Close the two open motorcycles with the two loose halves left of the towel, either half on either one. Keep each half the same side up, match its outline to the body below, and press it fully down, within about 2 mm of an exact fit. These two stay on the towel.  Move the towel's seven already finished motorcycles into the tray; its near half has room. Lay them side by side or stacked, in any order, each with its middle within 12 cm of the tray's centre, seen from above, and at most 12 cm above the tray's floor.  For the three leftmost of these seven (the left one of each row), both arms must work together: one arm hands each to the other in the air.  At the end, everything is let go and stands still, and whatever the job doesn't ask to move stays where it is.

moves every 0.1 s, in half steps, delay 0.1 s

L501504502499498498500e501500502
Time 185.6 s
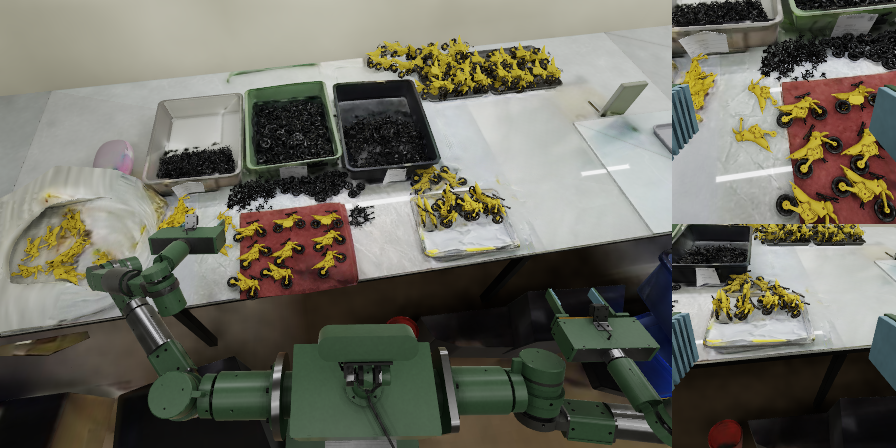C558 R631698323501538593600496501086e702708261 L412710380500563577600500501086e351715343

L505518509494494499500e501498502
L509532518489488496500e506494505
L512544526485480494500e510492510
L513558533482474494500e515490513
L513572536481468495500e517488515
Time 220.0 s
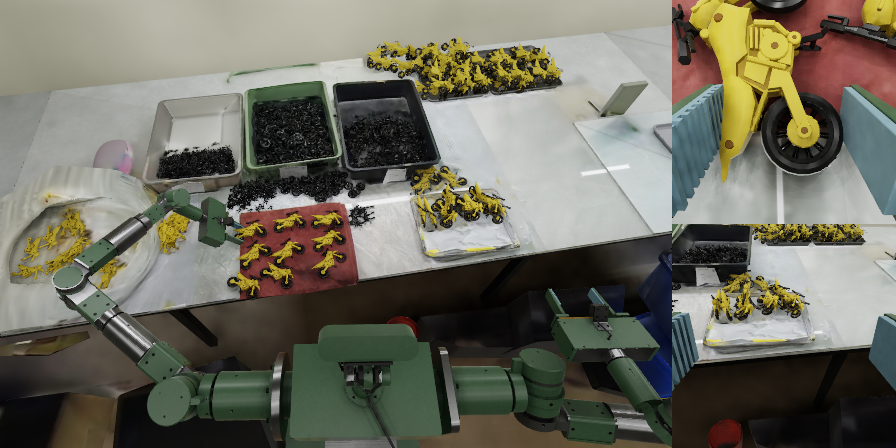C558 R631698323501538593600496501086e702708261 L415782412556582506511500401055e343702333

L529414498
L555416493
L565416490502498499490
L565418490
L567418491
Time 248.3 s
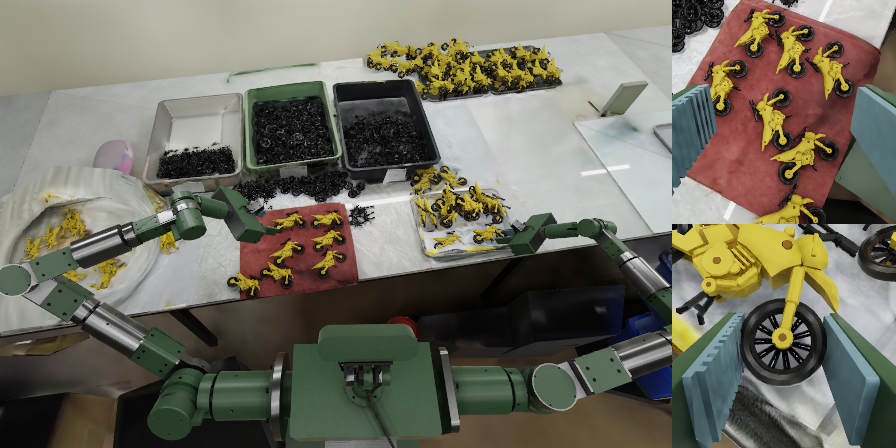C558 R642779406458582539569501573037e699703301 L453721386548582532555501417068e347665319

R500518500
R500506500500500500514
R500502500500500500509
R500500500500500500505
hold
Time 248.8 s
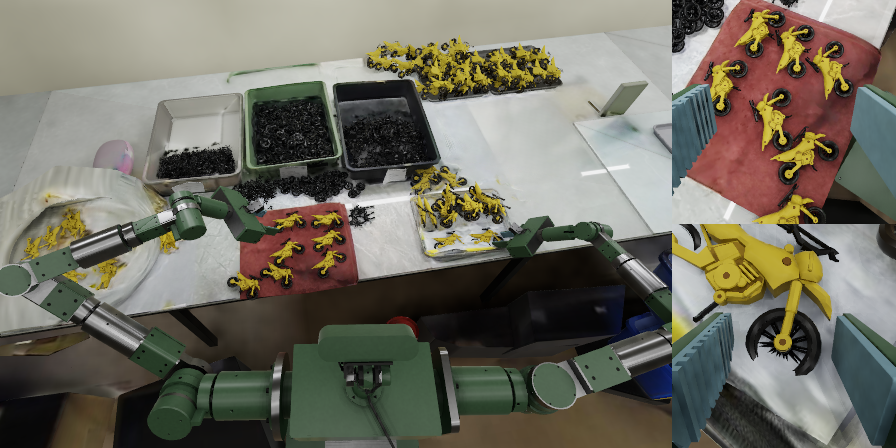C558 R641782406458582538568501573048e699703301 L453721386548582532555501417068e347665319

hold
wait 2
R500478500
R500456500
R469430499502482499504
R439416494502466499500
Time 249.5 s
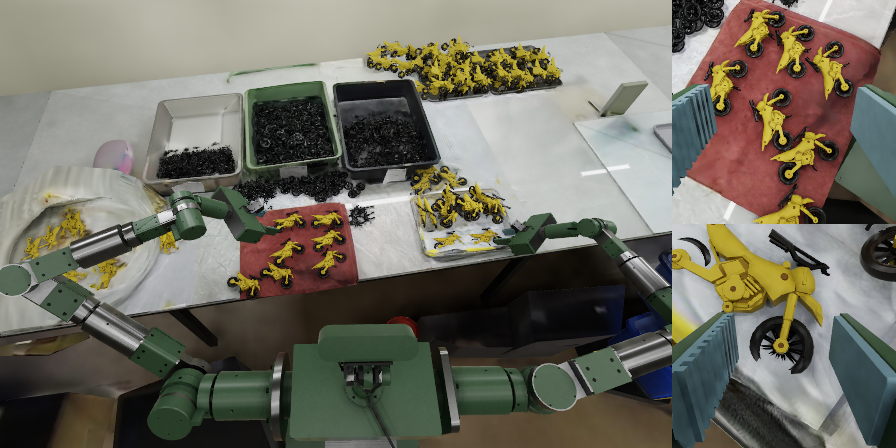C558 R640777405457582537567501574047e699702302 L453721386548582532555501417068e347665319

R428408495501462502500
R428410495501462502500
R458448498500478500500
R487484500
hold
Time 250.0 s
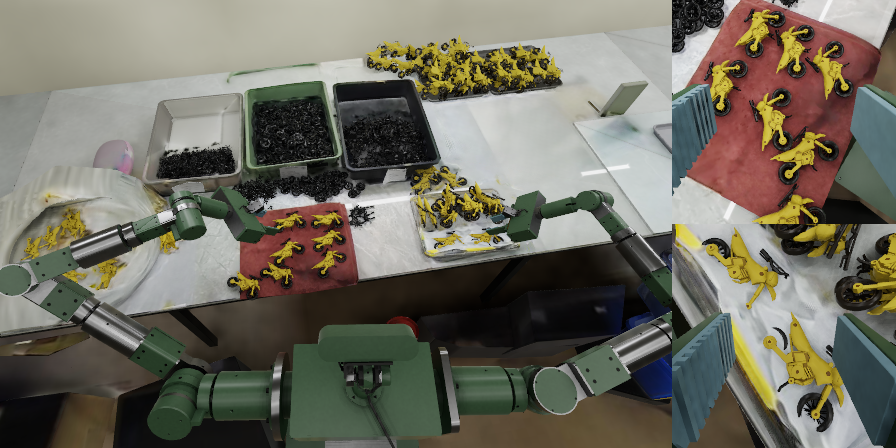C558 R625758404448582525544500590049e696699310 L453721386548582532555501417068e347665319

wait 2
Le501498502
L496506501500504503500e500502503
L491514502501508504500e499508506
L487520503499510506500e496514508
L482526504499514508500e496518511
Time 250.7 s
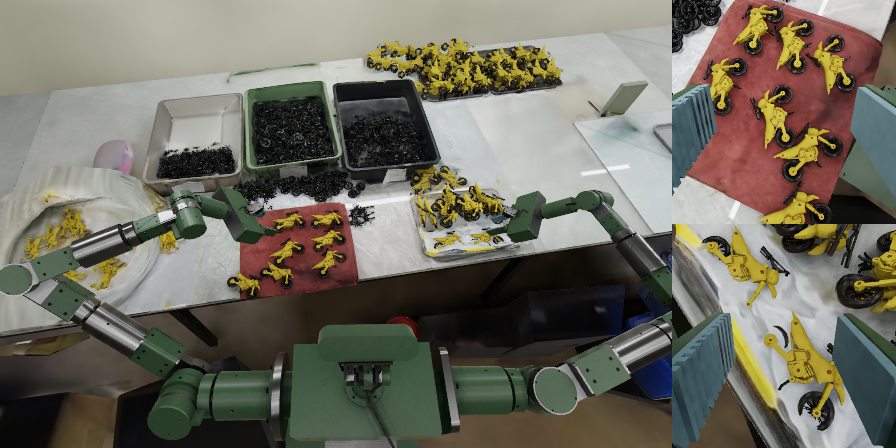C558 R625758404448582525544501590049e696699310 L452723387547583530552502414068e346667320

L480534503499518508500e495522514
L477540503499522508500e493528513
L473544501497524510500e494532515
L470550501497526510500e494534515
L468554497496528508500e491536515
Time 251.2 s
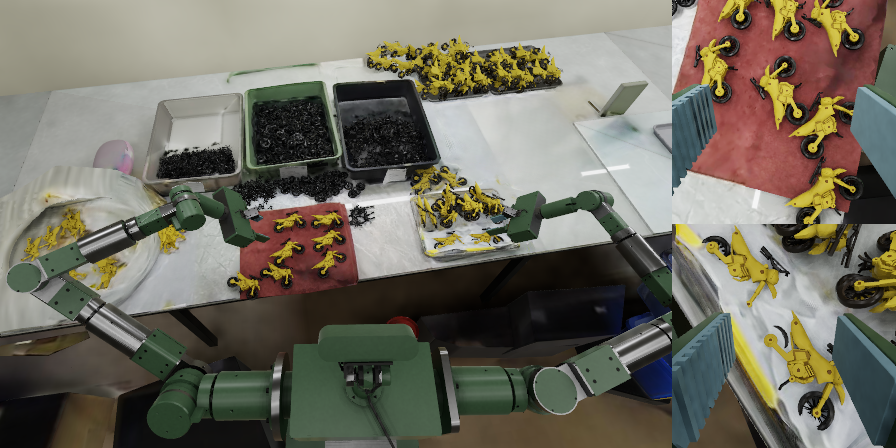C558 R625758404448582525544501590049e696699310 L446733387544587521533506406068e345673324

L465554494495530506500e493538513
L465556491495532506500e493540513
L465560487495534506500e493542513
L462560484494536505500e491544512
L462560481493536501500e492544509
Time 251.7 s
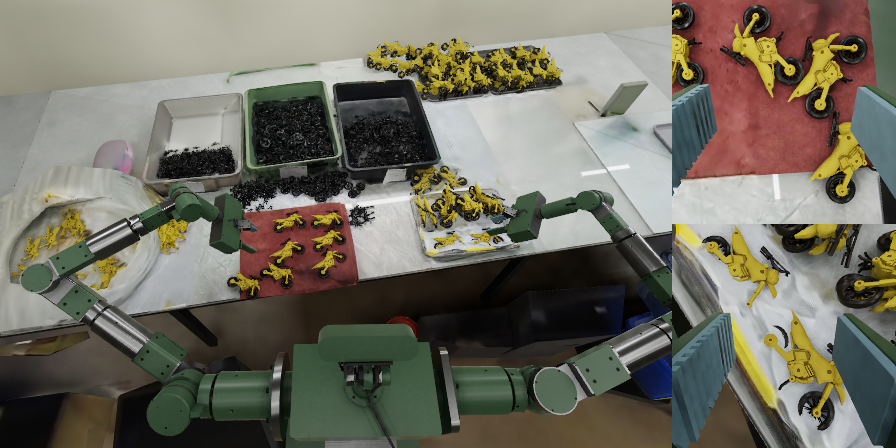C558 R625758404448582525544501590049e696699310 L437746386542590506505504400068e343682327

L464560477493536498500e492542506
L463556475493536498500e491542505
L465554474493536498500e494542505
L468552472494534495500e492540503
L469548471494532492500e492536499
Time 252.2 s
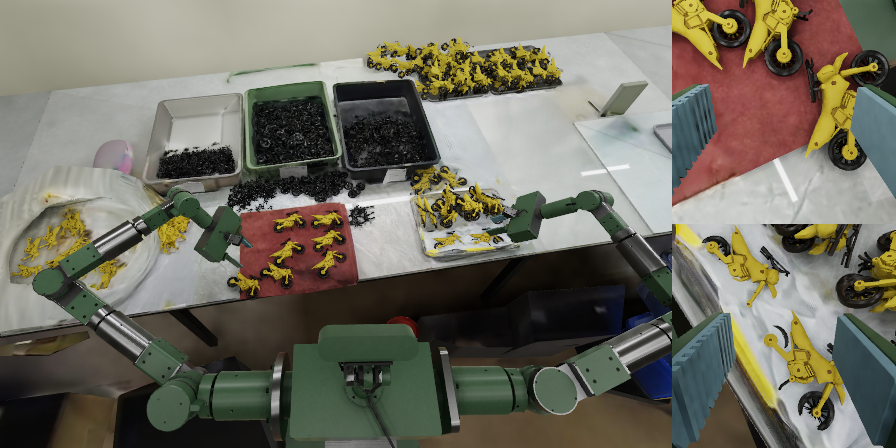C558 R625758404448582525544501590049e696699310 L427762379541590485467499406068e341694328

L469544471493530491500e493534498
L472540474493526491500e493532498
L476534473495524491500e494530495
L480528475497522492500e494526495
L481524479497518492500e495520496
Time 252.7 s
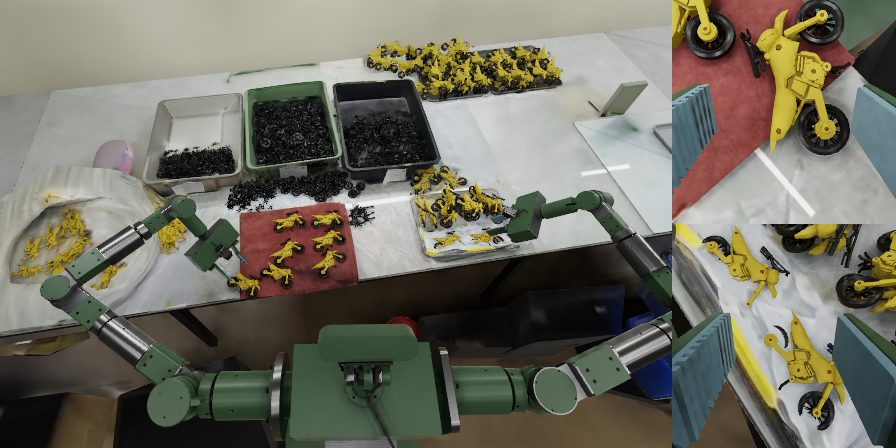C558 R625758404448582525544501590049e696699310 L419773372542585470443499418068e339703328

L485520484497514492500e496516495
L490514487498508494500e498512497
L495508491e498506497
L498504497e500502500
hold
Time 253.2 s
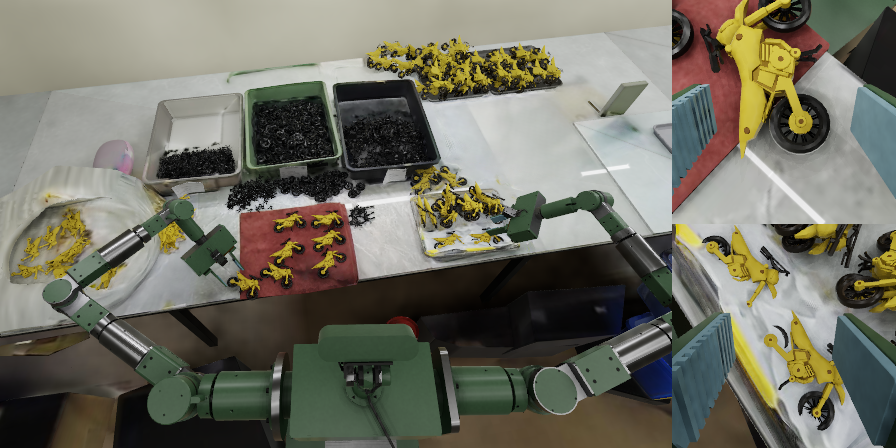C558 R625758404448582525544501590049e696699310 L416776369544583465436500423068e338706327

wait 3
L505510496500502500500
L508520491
L507516492
L502518499
L500524500
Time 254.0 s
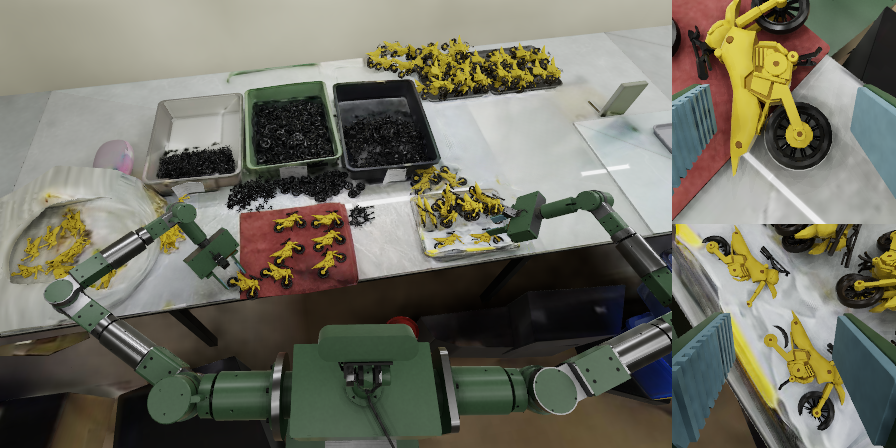C558 R625758404448582525544501590049e696699310 L418779367544582464436500423068e338707327

L499526498
L500516500499502498460
L500506500499502498460
L500500500498500501460
L500500500500500500460
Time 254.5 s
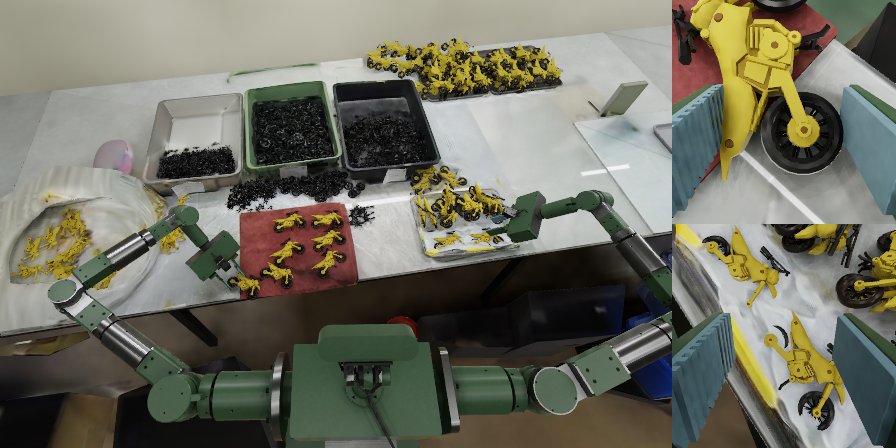C558 R625758404448582525544501590049e696699310 L418783367544582463435501424055e338708328

L500500500500500500460
L500464500
L500430500
L515434506502484499490
L529452511500470500490
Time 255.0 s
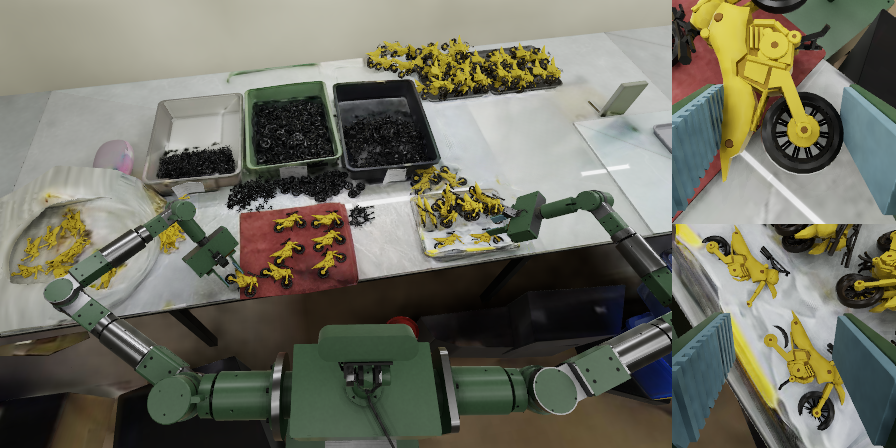C558 R625758404448582525544501590049e696699310 L417777367543582463435500424055e338706328

L533458513500468500490
L533458513502468499490
L531458511503466500490
L530458512501466502490
L531458514500468500490
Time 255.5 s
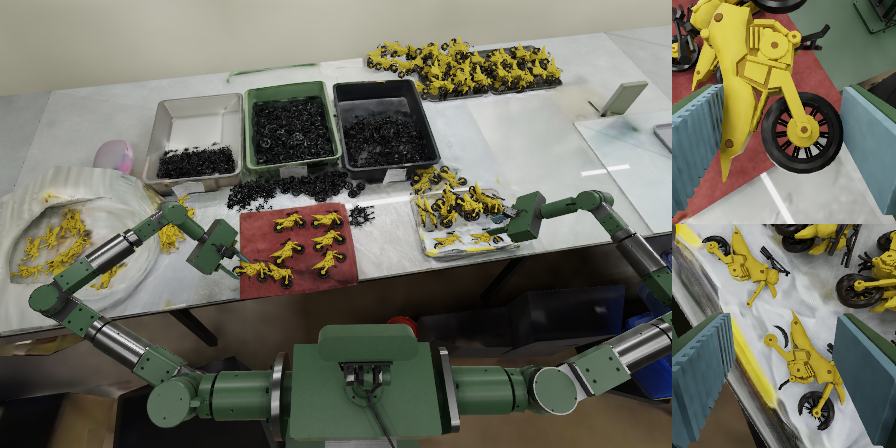C558 R625758404448582525544501590049e696699310 L426765370552582477461499408055e335702322

L531458514502466499490
L531458511502466499490
L531458511502468499490
L533458513500468500490
L531458514501466502490
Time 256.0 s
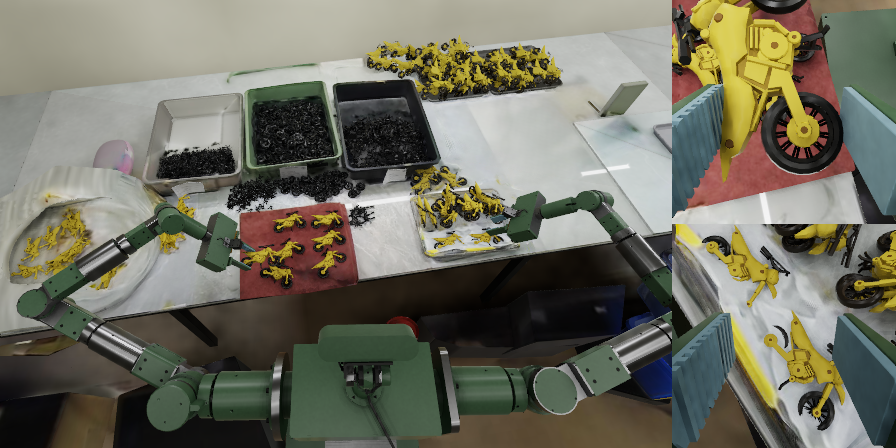C558 R625758404448582525544501590049e696699310 L435753374557582497495499400055e334698318

L531458514503466500490
L533458513503468500490
L531458511500468500490
L531458511500468500490
L531458514503468500490
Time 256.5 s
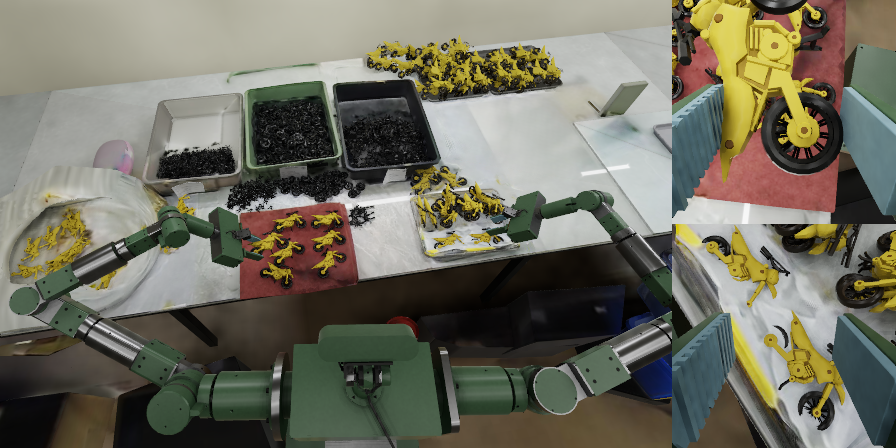C558 R625758404448582525544501590049e696699310 L443742377555582515527499404055e335690318

L533458513503468500490
L531458511503468500490
L531458511501468502490
L518476506501482502490
L505492504
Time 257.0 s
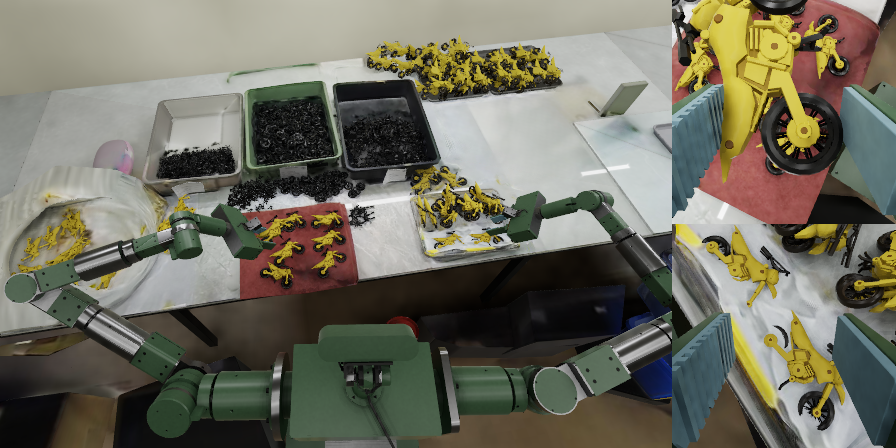C558 R625758404448582525544501590049e696699310 L451732380548582531554500416055e340679321

hold
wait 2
R494498505e498500507
R478492517500498497500e490496526
R452484532502494496500e477492551
R423476545502490493500e462490575
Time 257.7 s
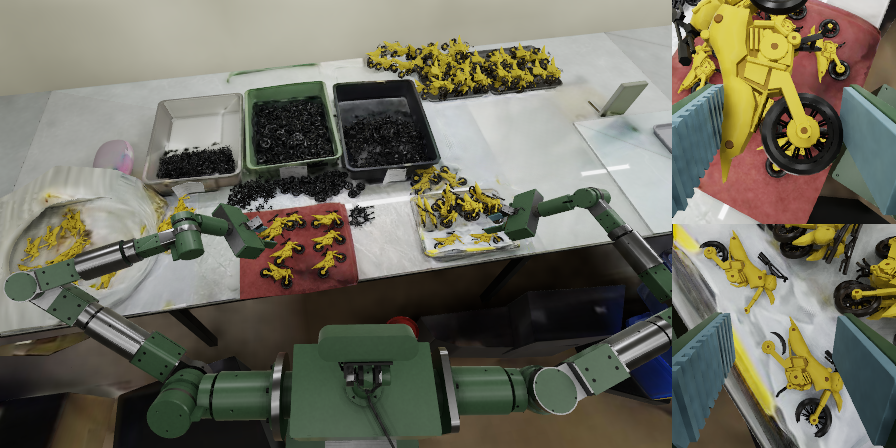C558 R624758406449582525544501590049e695698312 L452731380548582532555500416055e341678321

R396470556504490492500e445488596
R369466559504488492500e428488609
R342460557504486492500e408488620
R316456550505486494500e389488622
R295454536505486496500e371490618
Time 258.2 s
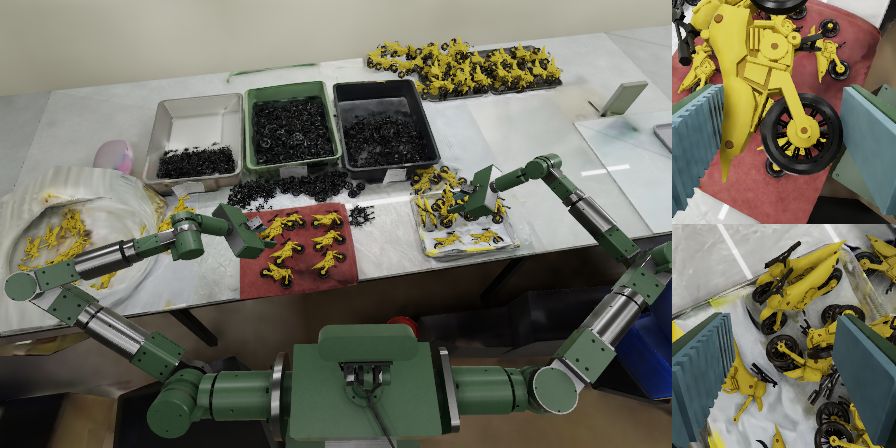C558 R590748421453585523535495594049e675695340 L452731380548582532555500416055e341678321

R278454518503486498500e354494612
R265454498504486499500e339496600
R258456476504486502500e330500584
R261458453500486503500e325502565
R270462433498488504500e324504548
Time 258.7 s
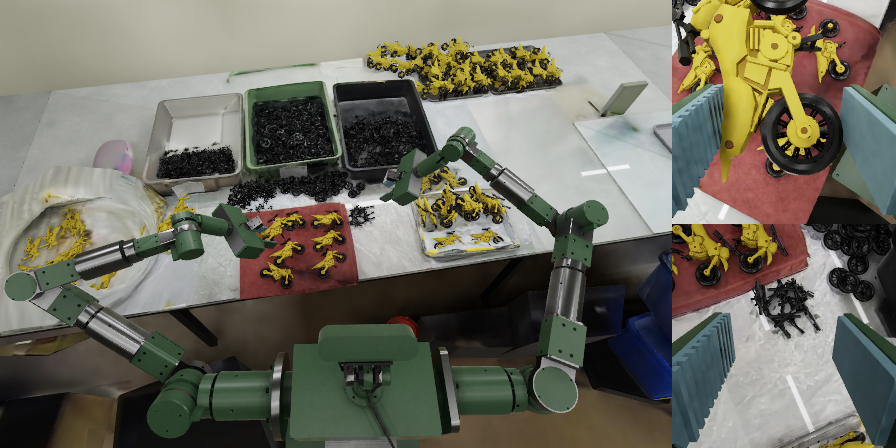C558 R532736422451585520525492597049e637694365 L452731380548582532555500416055e341678321

R286466418496490505500e333506529
R306470408495490506500e344508515
R329474405494490505500e359506501
R357480408495492504500e378506493
R389484419495496504500e403506489
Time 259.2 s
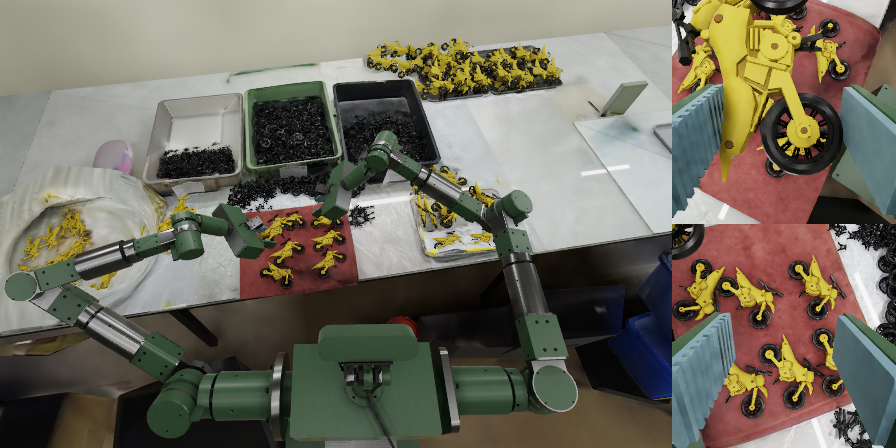C558 R482728401445583512517497598049e598695371 L452731380548582532555500416055e341678321

R420490436495496504500e430506488
R453494463e458502492
R483498485e482500496
hold
hold
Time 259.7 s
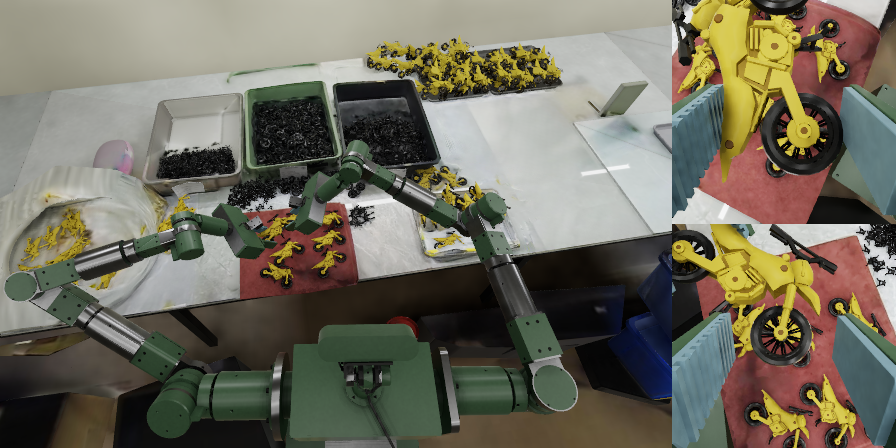C558 R467726390444582509515499599049e584697369 L452731380548582532555500416055e341678321

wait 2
R494516502e498510501
R486546501500500503500e498530504
R483552498e498536504
R492528499e498520501
R497506500
